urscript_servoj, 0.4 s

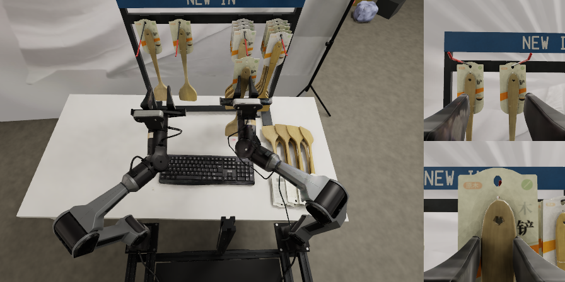R joints 37 92 -71 53 -58 -54, 402 -85 478, 93 1 37, 1 -100 -1, 27. L joints -42 68 -53 -52 -50 55, 350 183 486, 94 0 35, 0 -100 1, 50. Camera -146 24 1016, 51 0 -86, 0 -100 0
servoj([0.6431, 1.5986, -1.2414, 0.9165, -1.0138, -0.9491]) # right
rq_move(185) # right
servoj([-0.7252, 1.1931, -0.9262, -0.9090, -0.8810, 0.9659]) # left
rq_move(126) # left

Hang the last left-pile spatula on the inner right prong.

servoj([0.6216, 1.6353, -1.2823, 0.9075, -1.0281, -0.9688]) # right
rq_move(255) # right
servoj([-0.6665, 1.2061, -0.9267, -0.8428, -0.8520, 0.9129]) # left
rq_move(128) # left
